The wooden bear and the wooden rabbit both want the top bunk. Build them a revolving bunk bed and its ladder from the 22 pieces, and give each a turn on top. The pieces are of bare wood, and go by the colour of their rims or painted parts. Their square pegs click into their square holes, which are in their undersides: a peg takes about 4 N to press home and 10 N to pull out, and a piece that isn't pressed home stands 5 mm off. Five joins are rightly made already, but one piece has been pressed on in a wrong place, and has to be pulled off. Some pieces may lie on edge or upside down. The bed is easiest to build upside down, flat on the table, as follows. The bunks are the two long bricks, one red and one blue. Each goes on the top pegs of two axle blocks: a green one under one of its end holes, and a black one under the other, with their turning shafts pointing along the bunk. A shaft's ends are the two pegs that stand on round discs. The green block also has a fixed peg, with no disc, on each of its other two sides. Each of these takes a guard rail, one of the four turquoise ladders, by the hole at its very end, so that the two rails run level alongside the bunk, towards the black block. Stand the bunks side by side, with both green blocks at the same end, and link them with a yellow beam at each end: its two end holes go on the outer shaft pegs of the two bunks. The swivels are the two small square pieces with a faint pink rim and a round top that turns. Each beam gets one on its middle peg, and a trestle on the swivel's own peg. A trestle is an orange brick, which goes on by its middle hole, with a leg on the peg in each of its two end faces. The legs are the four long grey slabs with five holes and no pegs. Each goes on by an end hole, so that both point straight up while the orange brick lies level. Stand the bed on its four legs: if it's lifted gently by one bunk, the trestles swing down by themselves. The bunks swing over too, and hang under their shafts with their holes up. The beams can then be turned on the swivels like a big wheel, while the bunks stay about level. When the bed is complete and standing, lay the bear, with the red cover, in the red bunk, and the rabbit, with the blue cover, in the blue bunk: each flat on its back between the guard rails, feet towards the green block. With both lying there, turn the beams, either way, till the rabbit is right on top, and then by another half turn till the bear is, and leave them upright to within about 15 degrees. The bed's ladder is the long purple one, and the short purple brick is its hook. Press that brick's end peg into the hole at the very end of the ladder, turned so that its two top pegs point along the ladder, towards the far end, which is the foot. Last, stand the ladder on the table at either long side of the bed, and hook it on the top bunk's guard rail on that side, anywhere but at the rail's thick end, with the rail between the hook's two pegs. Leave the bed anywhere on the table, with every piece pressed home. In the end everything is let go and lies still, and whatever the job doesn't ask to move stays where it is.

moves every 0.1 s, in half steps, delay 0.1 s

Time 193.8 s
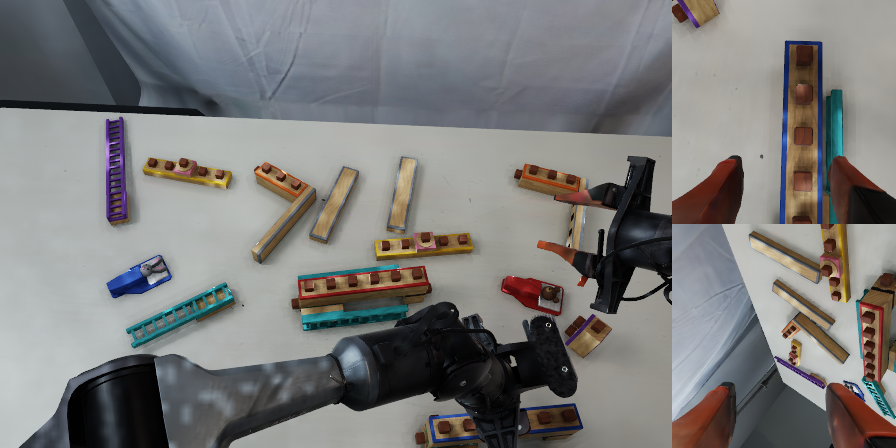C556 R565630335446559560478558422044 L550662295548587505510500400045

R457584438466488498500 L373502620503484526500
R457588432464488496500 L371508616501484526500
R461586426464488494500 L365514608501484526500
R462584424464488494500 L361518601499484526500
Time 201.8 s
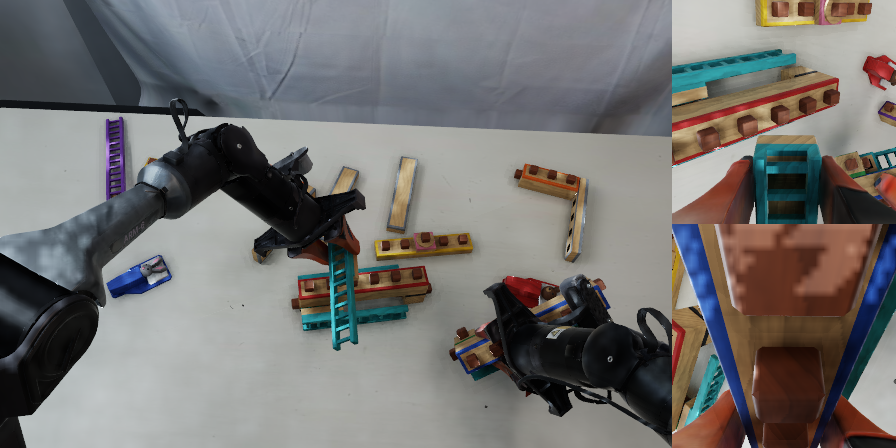C556 R553665314475586544549550429031 L507655340561579495579439511031

R525452563553480468490 L590448498446452462490
R523448561552482466490 L586446502446454462490
R521442559552482466490 L580448506444454463490
R521438557554482465490 L576448508444456463490
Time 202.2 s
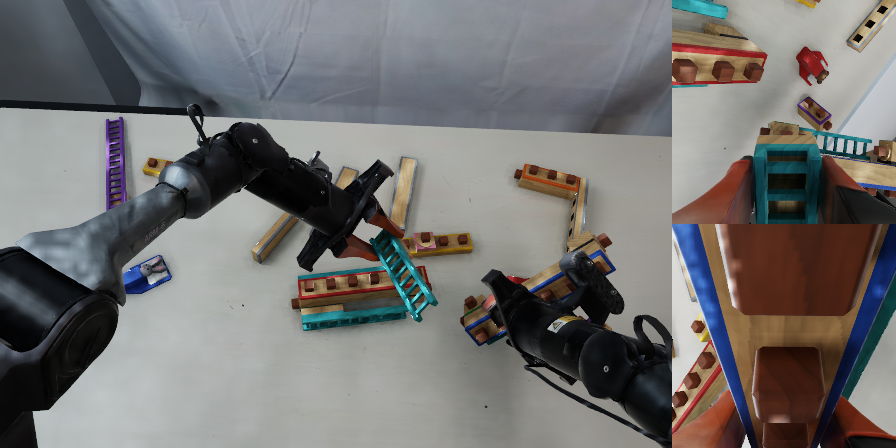C556 R556659324483576563568555451031 L523646340579561493555436553031

R517432555554482465490 L571450513442458465490
R514426553554482463490 L567452515442460465490
R512420549554484463490 L559456517444464469490
R512418545554486463490 L553460518447466470490
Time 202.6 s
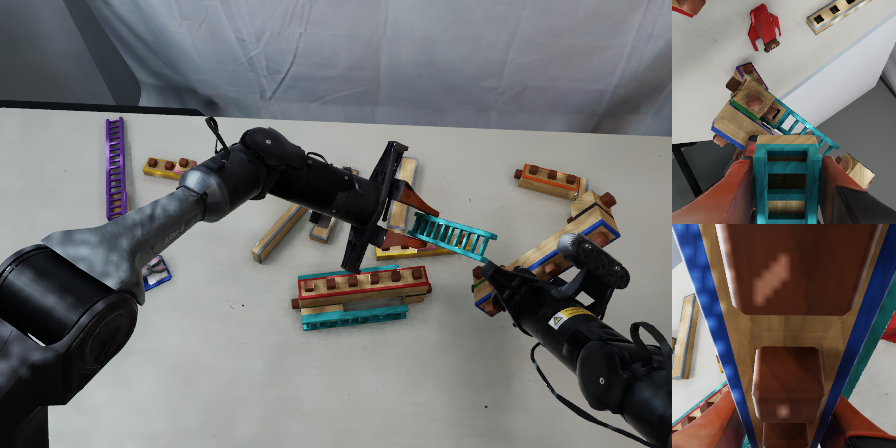C556 R557651331487562577582551473031 L533639342589545496530449581031

R512420537552490466490 L545464518453472474490
R511422532549492470490 L539468516459476478490
R511428526543494474490 L533474514465480482490
R511430524539496476490 L529478513469484483490
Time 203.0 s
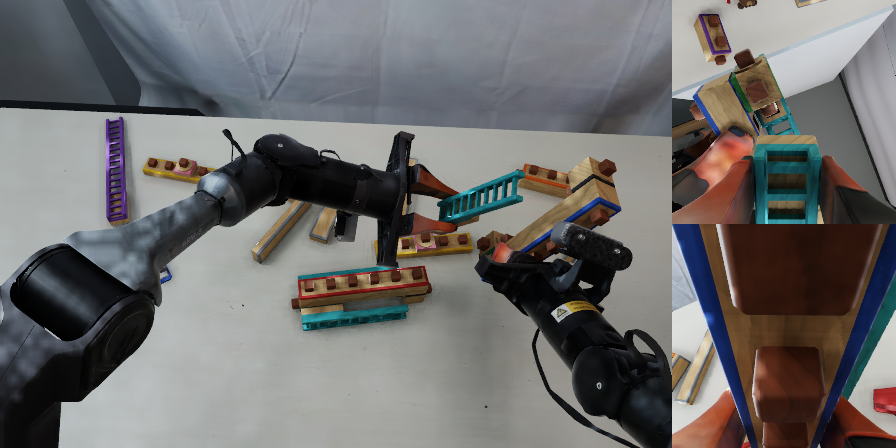C556 R558643335489548587589543487031 L539636344594535499514465593031

R509436520537496478490 L531484511477488487490
R507440516535498478490 L533490510483490489490
R507442512531498483490 L530496507492494492490
R506446510529498483490 L528500505496496494490
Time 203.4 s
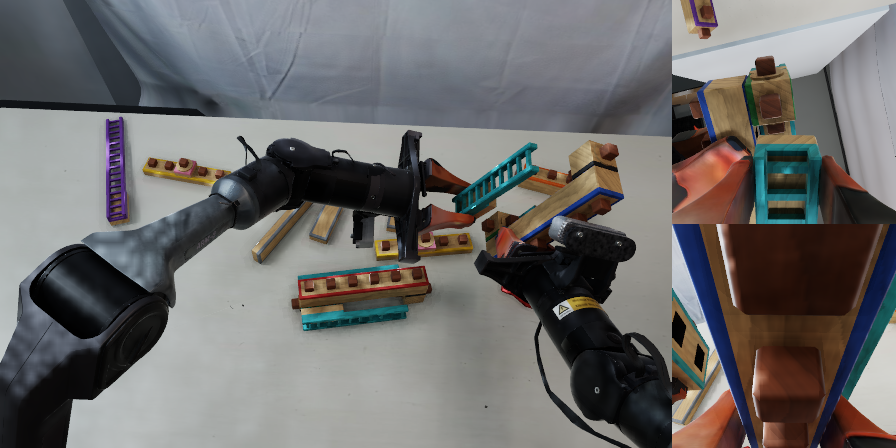C556 R557637337490537592594533497031 L545634345596529501506476597031

R510456508524502491490 L518498505
R508462506520502493490 L510496506
R508468504516502495490 L504494506
R508470504516502495490 L502492504
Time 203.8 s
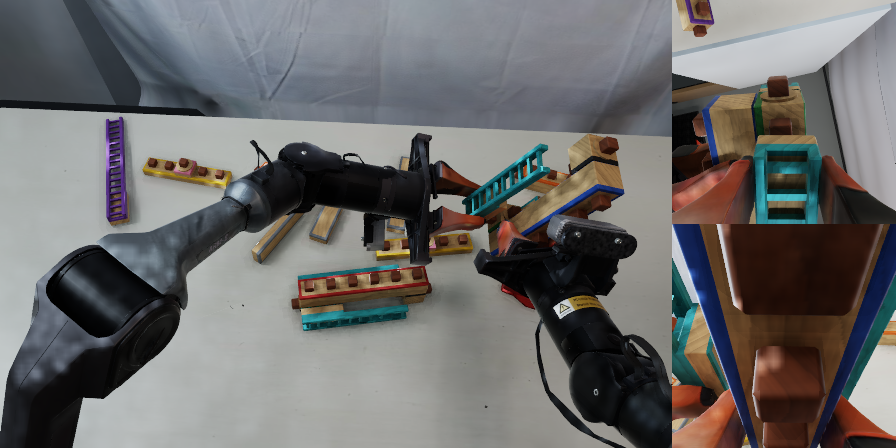C556 R558635338491534594595530499031 L547635345596529501506476597031

R508470504516502497490 L500492504
R508470504514502497490 L500494504
R506476504512502497490 L500496502
R504484502508502498490
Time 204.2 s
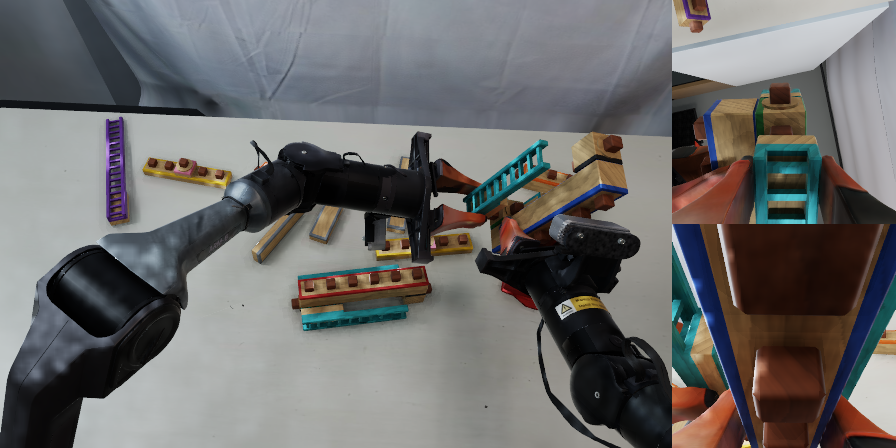C556 R558633338491529595596529500031 L547634345596527502505477597031

R502492502
hold
hold
hold
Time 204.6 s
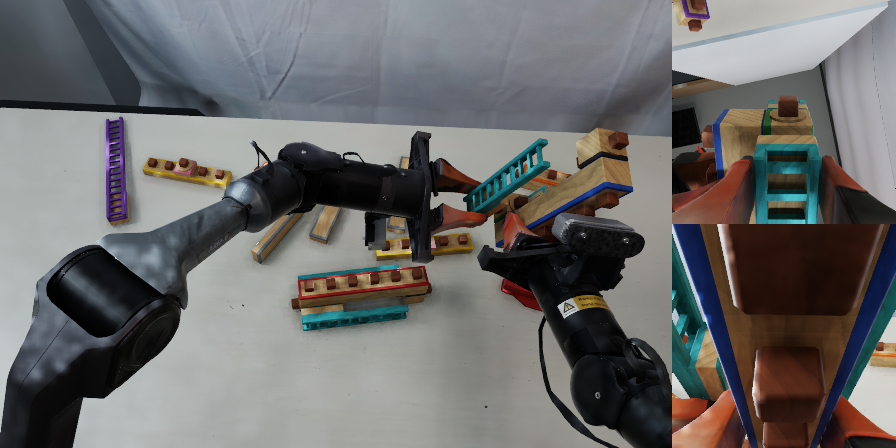C556 R559631338492527596596528500031 L547634346596527502505477597031

hold
hold
hold
L500498502
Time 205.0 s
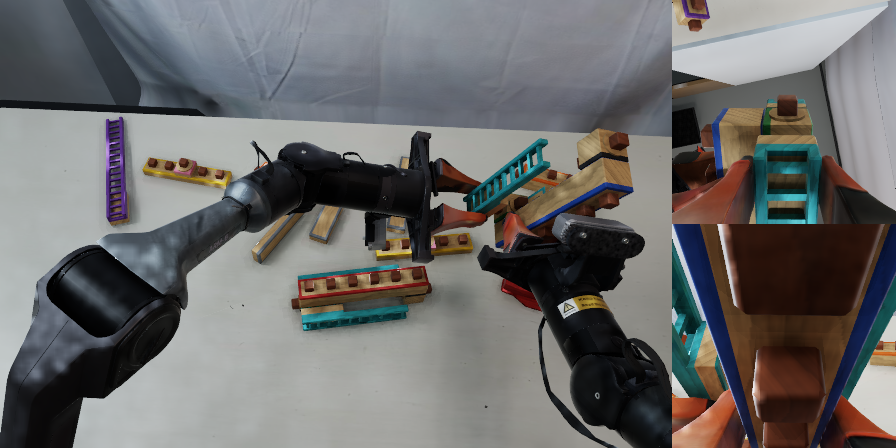C556 R559631338492527596596529499031 L547634346596527502505477597031

L502498502
L504498502
L506502502
L506506500
L506508498
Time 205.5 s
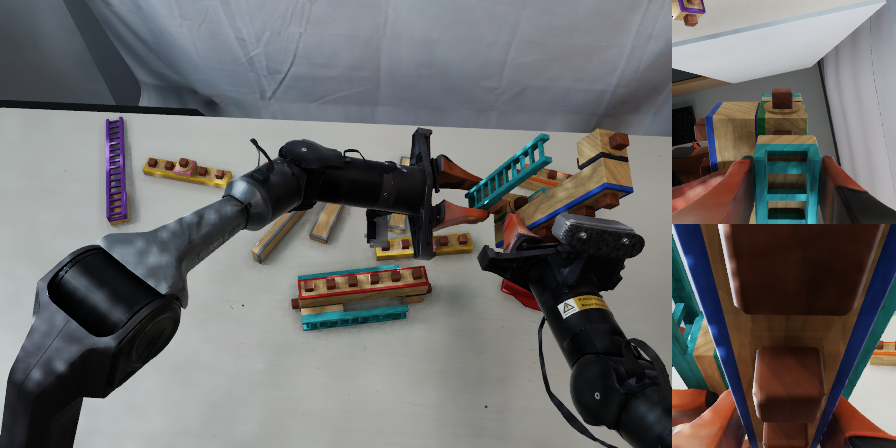C556 R559631338492527596596529499031 L548633346596526502504477597031

L506508498
L504508498
L506508498
L506508498
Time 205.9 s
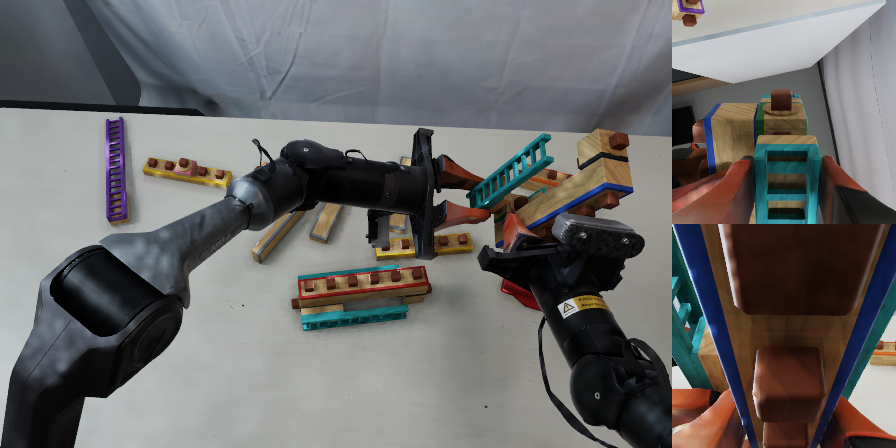C556 R559631338492527596596529499031 L548633346596526502504477597031

L508506498
L506506498
L504506498
L504506498
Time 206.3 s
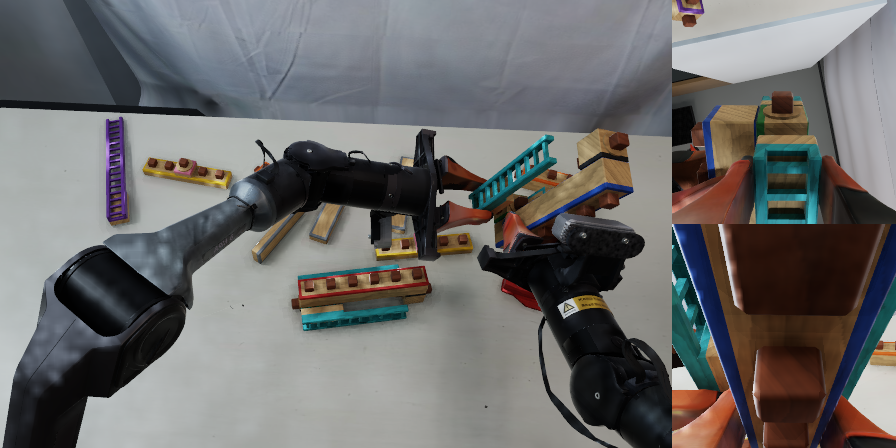C556 R559631338492527596596529499031 L549634346596527502504477597031

L502504498
L502504498
L502504498
L502504498
L502504498
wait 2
L500504498
L498504496
L498504496
L500506494
L498508494
L498510494
L498506494
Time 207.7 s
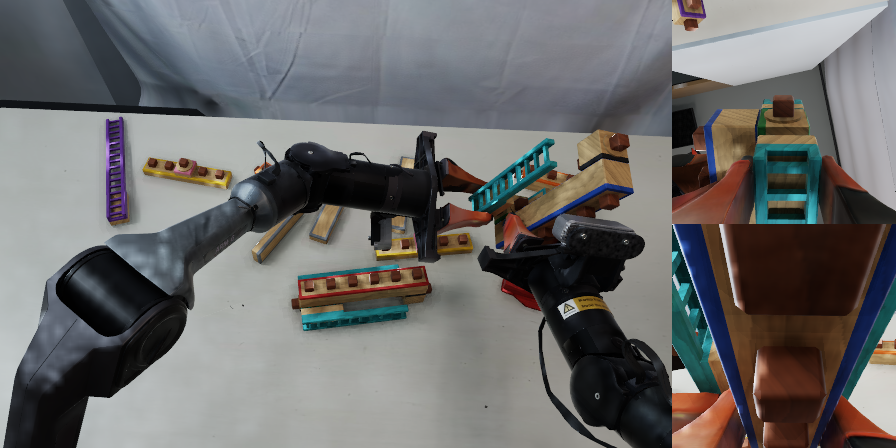C556 R559632338493528596596529499031 L549635346596527502505477597031

L498502494
L500502494
L500502496
L500500496
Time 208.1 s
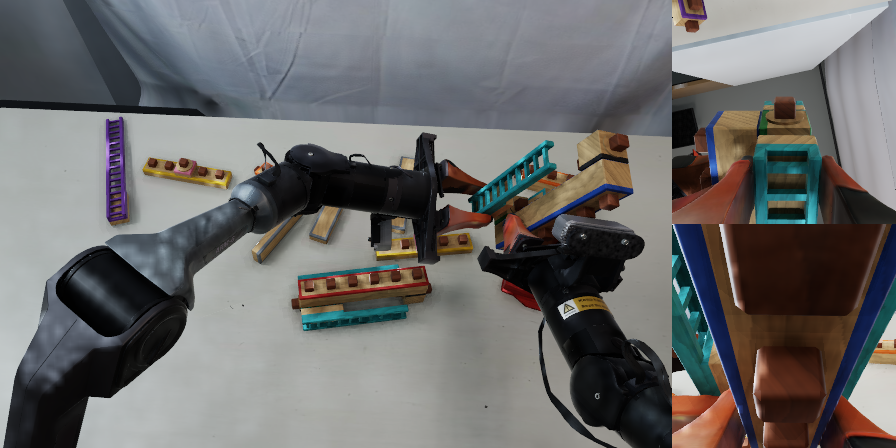C556 R559632338493528596596529499031 L549635346596527502504477597031

L502500498
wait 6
L500498498
L498496498
L500498496
L500498496
L500496496
L500494498
L502492496
L500494496
L500496498
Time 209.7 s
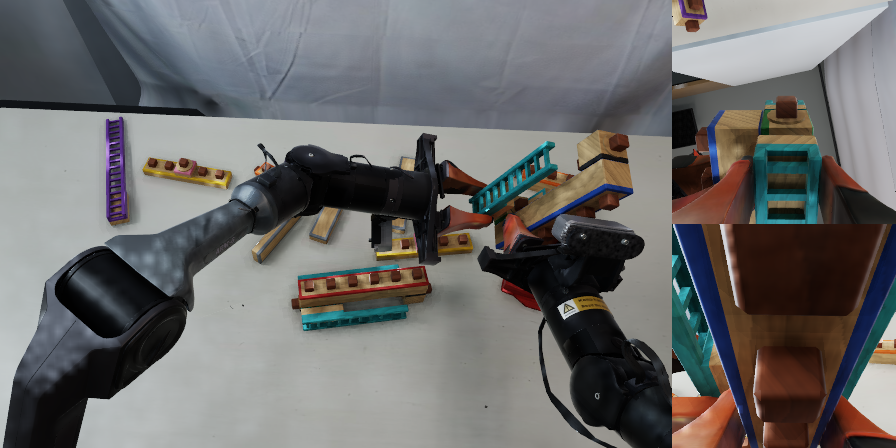C556 R559632338493528596596529499031 L549635345596527503504477597031

L500496498
L500498498
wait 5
R500498500 L504500498498504498490
L508500498
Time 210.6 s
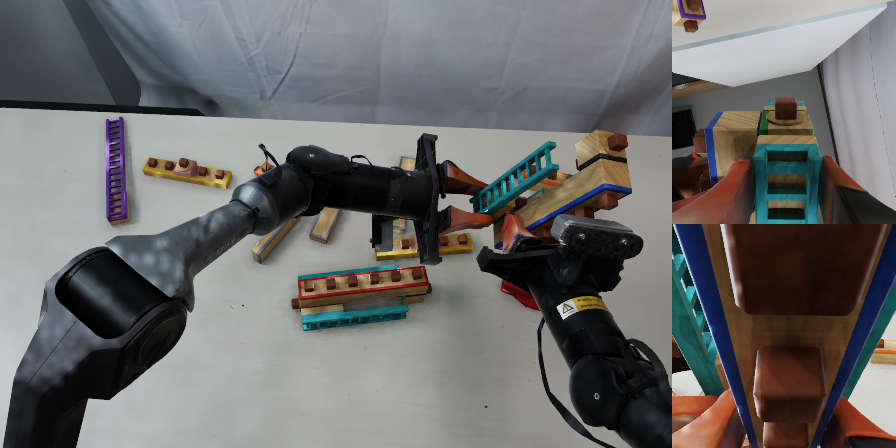C556 R558632338492528596596529500031 L549635345596527503504477597031

R498498500500498500490 L512504495
R496498500 L514508491
R490496500502496502490 L517510487498506500490
R486494501 L521512483498508498490
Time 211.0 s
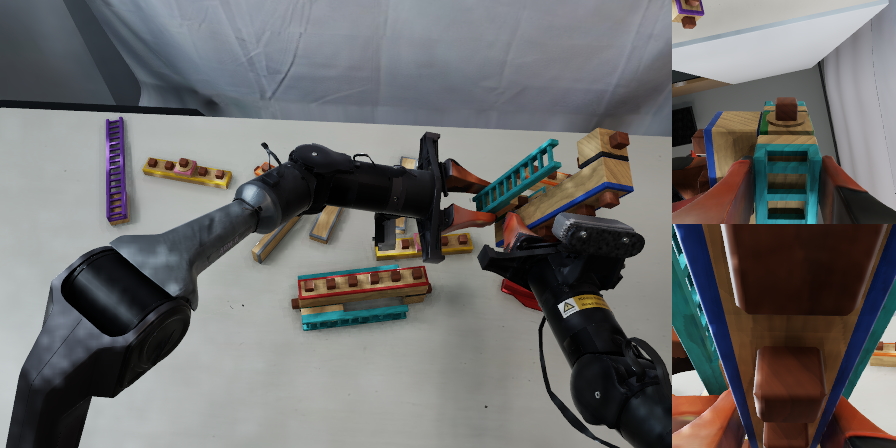C556 R559631338492527596596529499031 L551635346596526502504477597031

R482490501502494502490 L521512479498506500490
R478488501504492500490 L521512475500504504490
R478490501502492500490 L519512475498504502490
R480490501502494500490 L519512475498506502490
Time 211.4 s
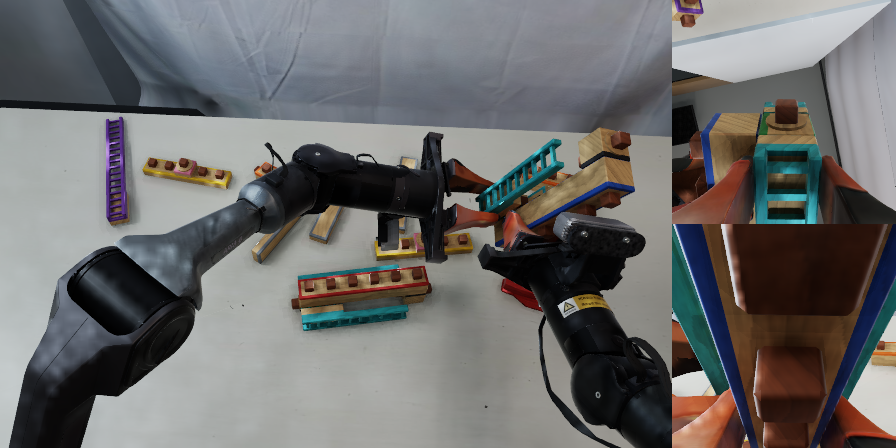C556 R559631339492527596596529500031 L551635346597526502505477597031

R480490501502494502490 L519512475498508500490
R478488501504494502490 L519510473498510500490
R478488501502494502490 L519512473498508500490
R478488501502494502490 L519510473498506502490
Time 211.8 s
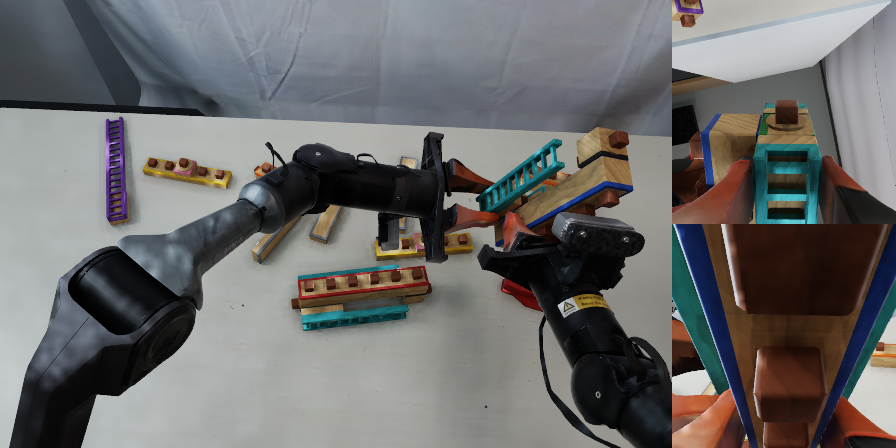C556 R559631339492527596596528500031 L551635346597526501505477597031

R484492501 L513510479
R490496498502496502490 L509508484498504502490
R492498498500498502490 L505506488
R496500498 L502506490500502502490
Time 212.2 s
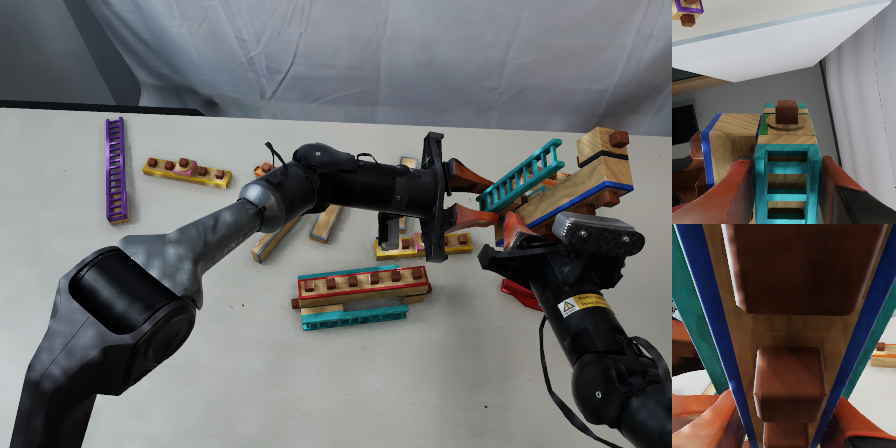C556 R559631339492527596596528500031 L551635346597526501505477597031

R500504498500500500490 L498504494
R500504498 L498504494
R502504498 L496502496
R504506498498502500490 L494502498500500500490
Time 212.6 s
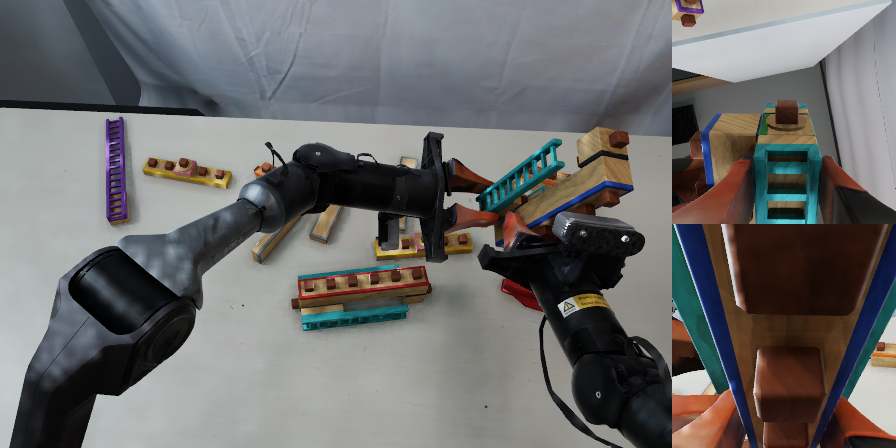C556 R559631339492527596596528500031 L551635346597526501505477597031

R504506498 L494502498
R502506498 L494502496
R504504498 L496500498
R504504498 L496500498
R504504498
